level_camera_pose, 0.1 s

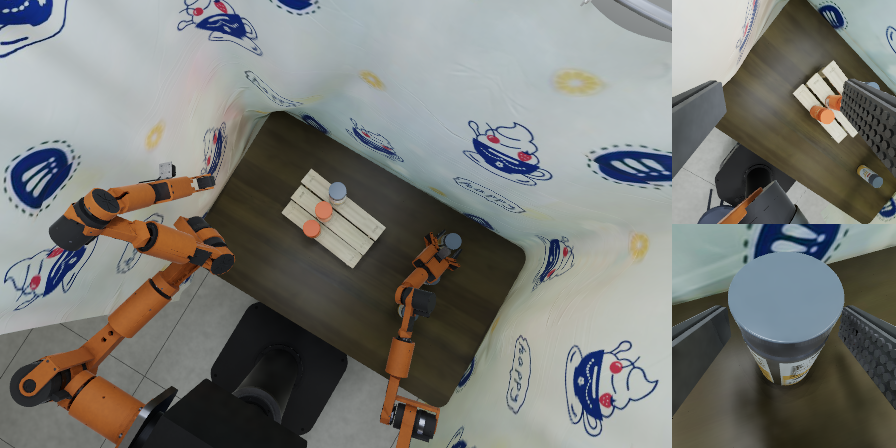R 368 1445 89, 59 64 49, 64 0 -77, 71. L -312 987 188, 14 95 28, 97 -18 15, 73. Camera 1520, 0 100 10, 100 0 0
R592861272559564549564500423071 L422747297514595528597482515073

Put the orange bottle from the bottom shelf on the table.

R591858272558565549564500423073
